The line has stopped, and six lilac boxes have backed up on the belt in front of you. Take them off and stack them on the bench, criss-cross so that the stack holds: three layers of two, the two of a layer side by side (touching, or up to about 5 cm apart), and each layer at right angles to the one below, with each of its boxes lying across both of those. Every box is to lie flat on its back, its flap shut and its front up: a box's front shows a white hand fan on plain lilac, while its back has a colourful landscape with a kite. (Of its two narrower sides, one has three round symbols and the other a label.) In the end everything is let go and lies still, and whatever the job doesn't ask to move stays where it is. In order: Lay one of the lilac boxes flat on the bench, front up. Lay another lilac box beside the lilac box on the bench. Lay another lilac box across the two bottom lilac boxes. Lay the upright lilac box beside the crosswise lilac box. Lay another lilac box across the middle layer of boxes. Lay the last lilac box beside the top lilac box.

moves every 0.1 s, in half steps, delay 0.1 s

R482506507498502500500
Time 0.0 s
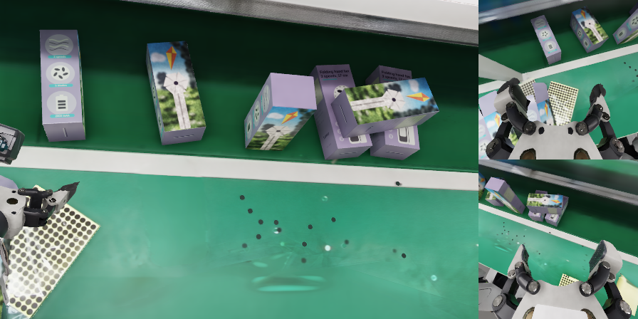C566 R666637310468558575592503538121e669637198 L466667302519561577597497478120e480650183

R461512516496504500500
R427522528492504498500e522476503
R404528537490506498500e535464516
R386542535490504498500
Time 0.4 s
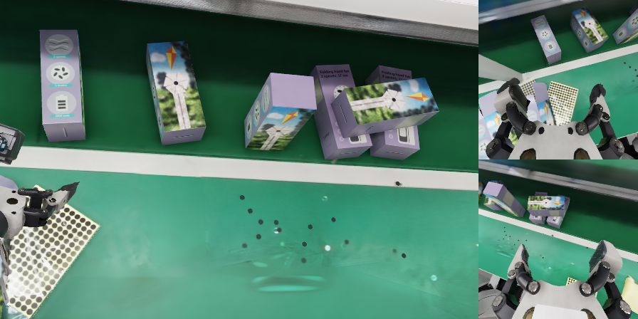C566 R655640316473562574595504532121e672635200 L466667302519561577597497478120e480650183

R378546534492504498500
R376550530500504500500
R377554524508502500500
R381562516512502503500
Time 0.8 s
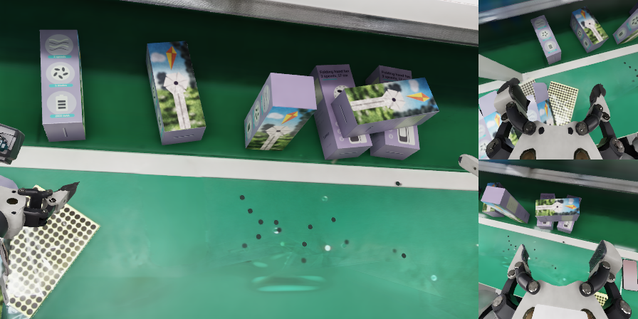C566 R632651324478562576597504525121e676632206 L466667302519561577597497478120e480650183

R383564512516502505500
R386568506518502505500
R384568502520502507500
R386570500524502509500
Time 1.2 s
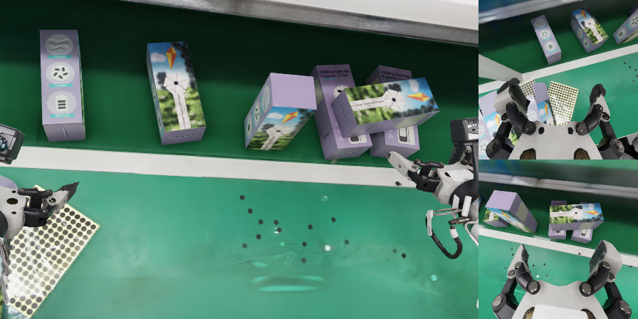C566 R610663326480549585597502522121e671639210 L466667302519561577597497478120e480650183

R386572498526502509500
R388574493524500507500
R390572491526500507500
R394570489528500507500
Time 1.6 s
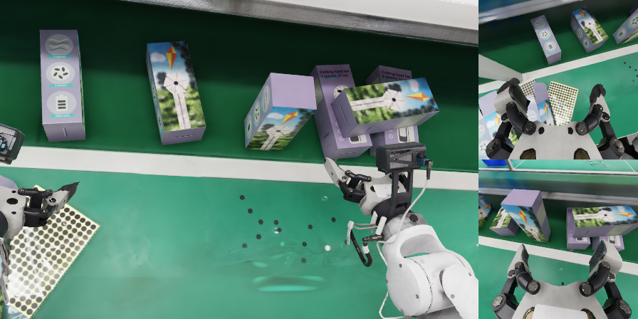C566 R589675327479528594598502522121e655652209 L466667302519561577597497478120e480650183

R397572485528498507500
R405568485528498505500
R410564488528498503500
R436546503520498503500
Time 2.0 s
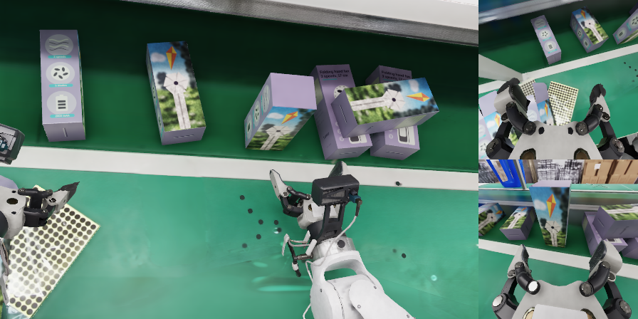C566 R570688324477505597597501523121e638660208 L466667302519561577597497478120e480650183

R461530516512500503500
R485510517506500500500
R494504508
hold
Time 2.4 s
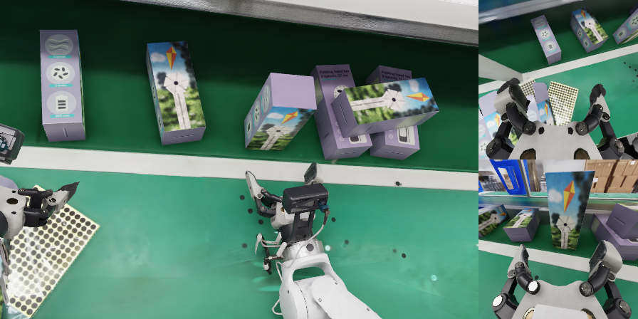C566 R565691326477500597597501523121e630663211 L466667302519561577597497478120e480650183

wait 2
R499500524
R498502546
R497496572
R496496586
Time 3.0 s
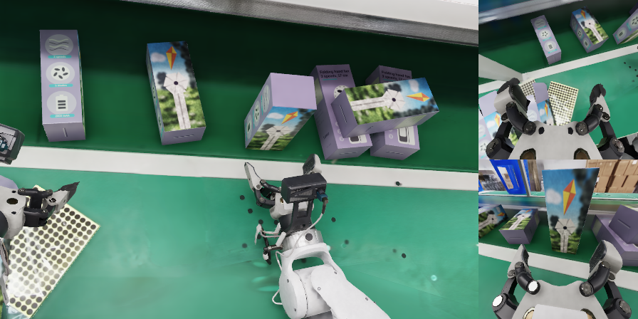C566 R564692332476500597597500524121e628663215 L466667302519561577597497478120e480650183

R498494578
R499496564
R498498544
R498496532
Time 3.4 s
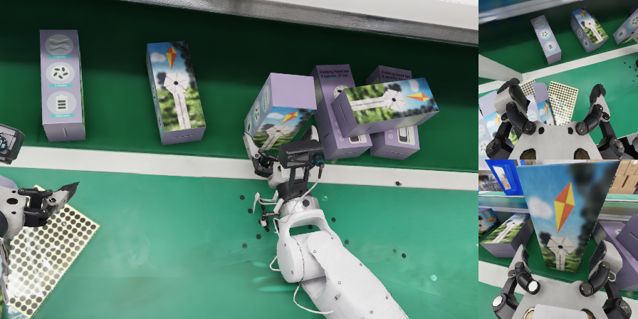C566 R563692347476500597597500524121e624664225 L466667302519561577597497478120e480650183

R499498516
R500498506
hold
hold
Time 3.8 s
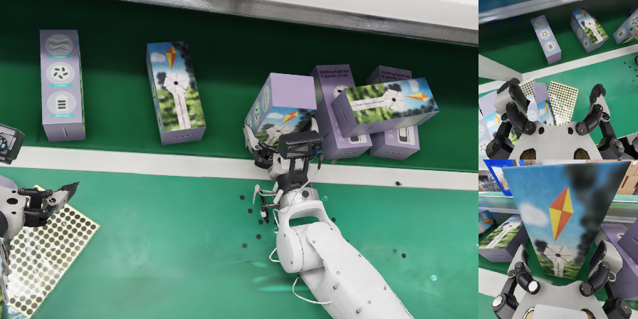C566 R563692348476500597597500524121e622663227 L466667302519561577597497478120e480650183

R500500500500502502460
R500500500500502502460
R500498500500500500460
R502500500500500500469
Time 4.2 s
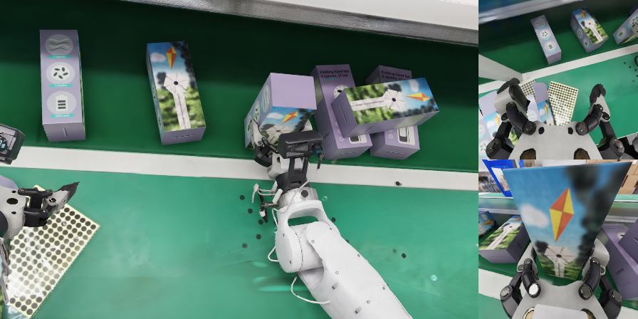C566 R563691349477500597597501523085e622664227 L466667302519561577597497478120e480650183

R500500500500500500474
R500500500500500500475
R500500500500500500476
R500498500500500500476
R500492500
R500486500
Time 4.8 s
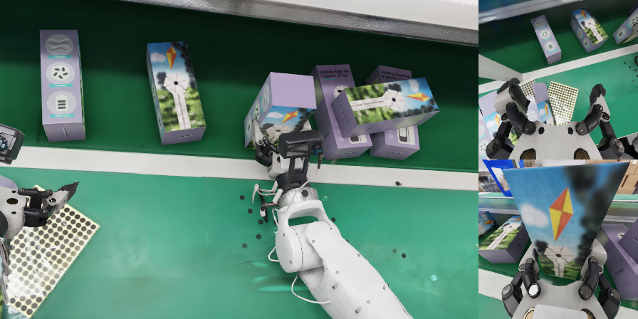C566 R563691349477500597597501523083e623663227 L466667302519561577597497478120e480650184

R496462494512496495490 L517494511499504488500
R491440488523492489490 L533488524495508478500
R481430473535486482490 L552480541492510468500
R474428461543482476490 L572474550490514461500
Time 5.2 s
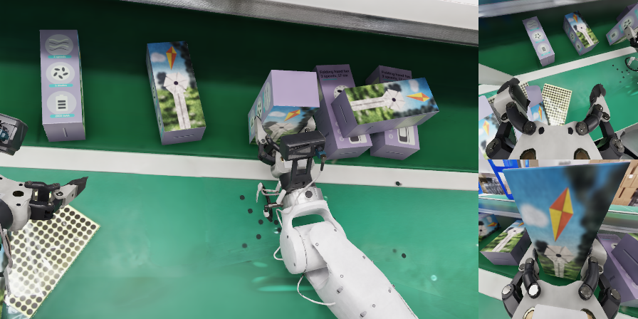C566 R562681346471488595596489528083e626663227 L473665306532560573595481474120e476651190

R472434455545480474490 L592468552486514463500
R474434455547480474490 L604468551479512469500e442498579
R476434455549482476490 L616464546477512475500e438490583
R478434455549482478490 L614470538475512481500
